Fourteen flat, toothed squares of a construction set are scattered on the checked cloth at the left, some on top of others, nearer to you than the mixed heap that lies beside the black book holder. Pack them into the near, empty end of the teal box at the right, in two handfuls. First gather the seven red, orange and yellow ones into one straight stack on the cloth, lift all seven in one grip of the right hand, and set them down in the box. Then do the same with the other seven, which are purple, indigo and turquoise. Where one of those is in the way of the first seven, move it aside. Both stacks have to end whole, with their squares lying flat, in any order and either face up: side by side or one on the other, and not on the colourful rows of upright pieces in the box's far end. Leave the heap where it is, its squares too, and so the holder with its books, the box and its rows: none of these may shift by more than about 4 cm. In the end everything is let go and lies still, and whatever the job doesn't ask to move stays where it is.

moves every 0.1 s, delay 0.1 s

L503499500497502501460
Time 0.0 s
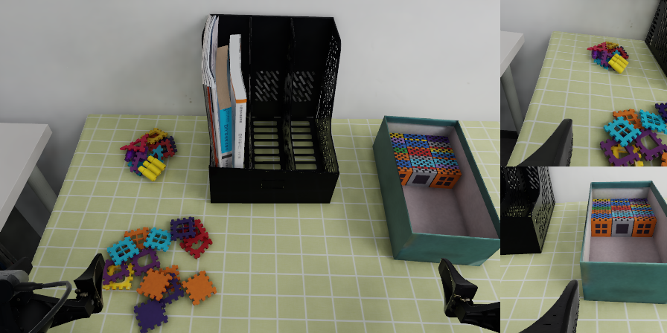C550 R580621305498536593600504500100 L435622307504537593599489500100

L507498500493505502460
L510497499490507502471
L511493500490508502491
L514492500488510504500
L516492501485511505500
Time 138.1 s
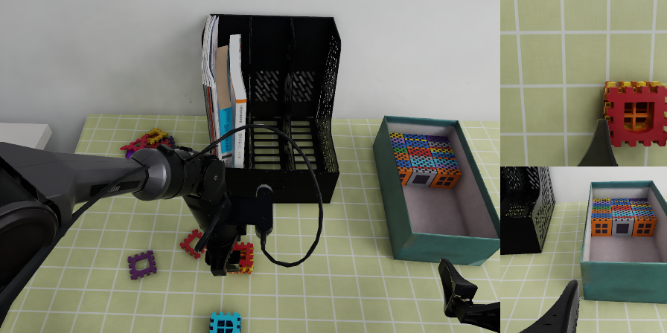C550 R580622305498536593600505500100 L494649322519598499497499400050

L500489500500500500506
L500478500500500500506
L497474502500492501500
L492474504499484503500
L486481507499478504500
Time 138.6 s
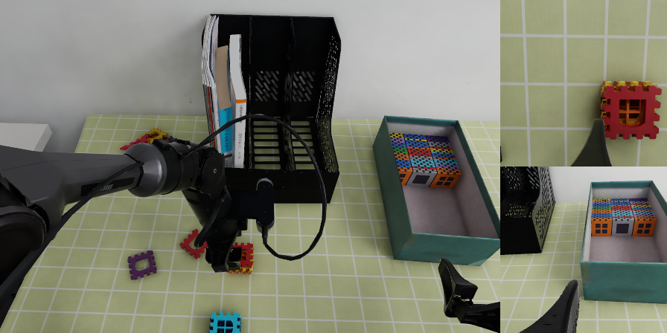C550 R580622305498536593600505500100 L494644322519598499501499400055

L482486509499476505500
L480489511499475505500
L479490512499475504500
L478492513499475504500
L478493513499475504500
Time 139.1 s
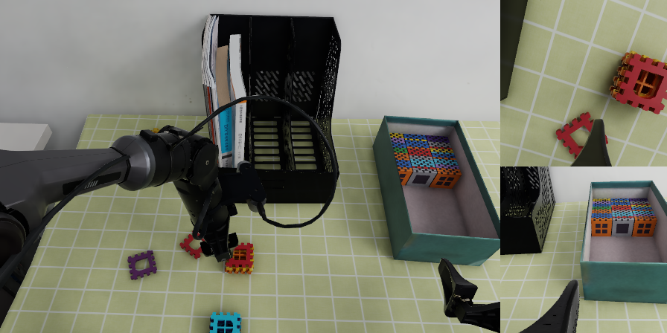C550 R580622305498536593600505500100 L489641325513599501530497405055

L478494512499475504500
L478494512499475505500
L479496512499476505500
L480497512499478504500
L484498510500483503500
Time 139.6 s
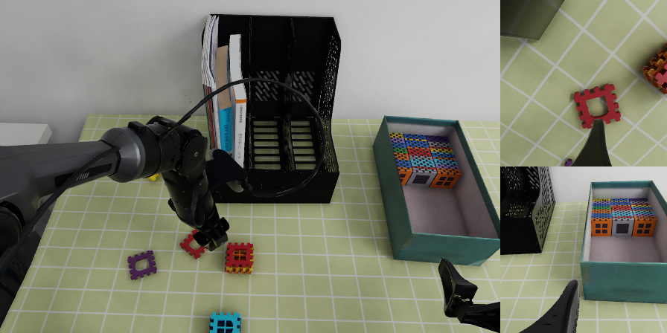C550 R580622305498536593600505500100 L482640328507600501560497420055

L486501508499485503500
L488503507499487503500
L489504506499487504500
L491502506500490503500
L493503505500494502500
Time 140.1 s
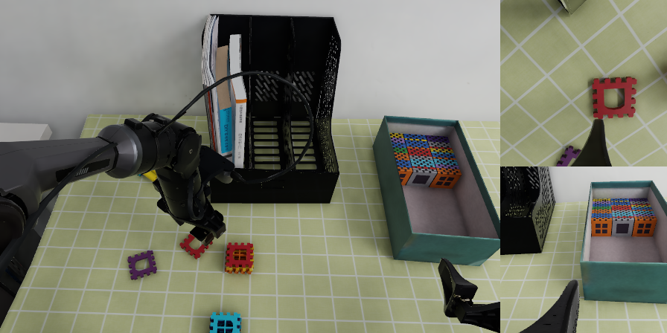C550 R580622305498536593600505500100 L478642330503600501577498436055

L495505504501497502500
L496506504
L496504503
L497502503
L497501503
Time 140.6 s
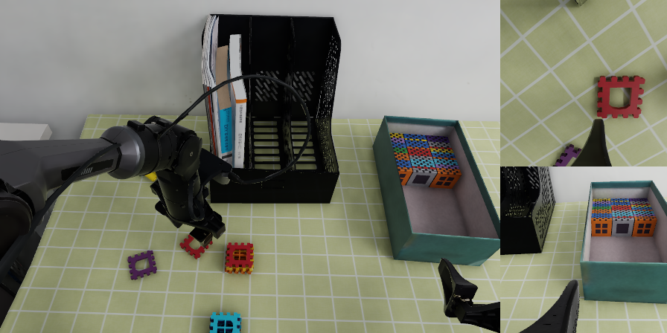C550 R580622305498536593600505500100 L477643330502600500579498439055

L497500503
L497500503
L498500503
L498500502
hold
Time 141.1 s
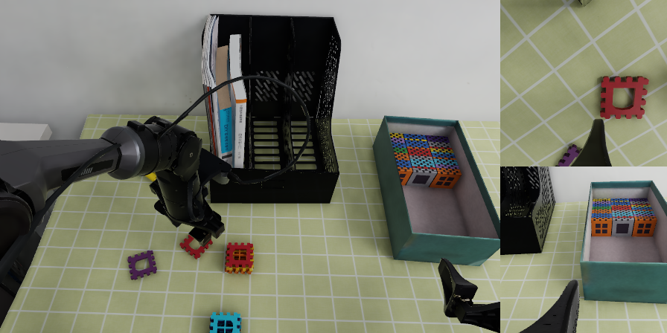C550 R580622305498536593600505500100 L476643331501600501579500439055

hold
hold
L500515501501500498500
L501529501502499497500
L502533501502500497500
L504529502
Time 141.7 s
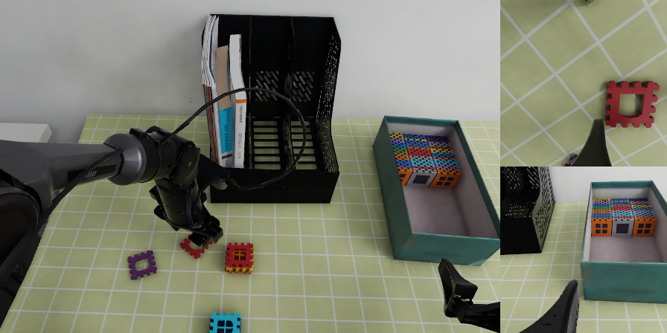C550 R580622305498536593600505500100 L475649331501600502579500439055

L504519502
L504512501
L503506500
L503503500
L503501499
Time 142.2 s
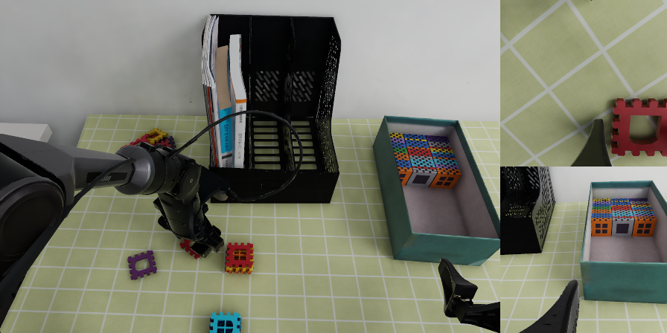C550 R580622305498536593600505500100 L476656332502600504579500439055

L502501499
L502500499
L502500499
L502500499
hold
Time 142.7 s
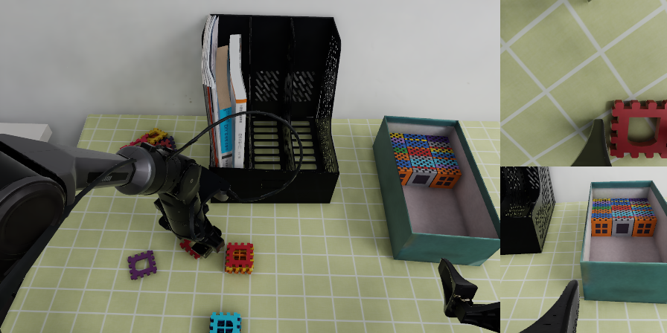C550 R580622305498536593600505500100 L476656332503600504579500439055

L501500499500500500479
L500500500500500500479
L500500500500500500489
L500500500500500500489
L500500500500500500489
L500488500
L500475500
L503463498500492500490
